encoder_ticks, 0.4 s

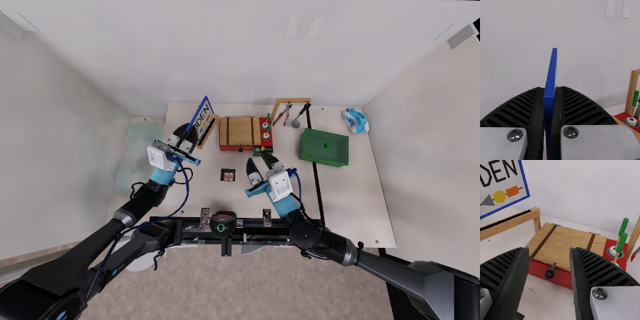R joints 67 57 -27 86 -41 -71, 254 -78 228, 87 41 -28, 43 -90 1, 35. L joints -17 71 -20 11 -52 -7, 349 147 255, 90 -42 9, -42 -91 0, 7. Camera 115 -16 691, 28 -1 -96, 2 -100 1
2811,2694,1736,3025,1579,1242,35,1851,2857,1817,2176,1460,1969,7

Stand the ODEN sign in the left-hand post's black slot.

2811,2694,1736,3025,1579,1242,35,1853,2877,1832,2172,1433,1982,0
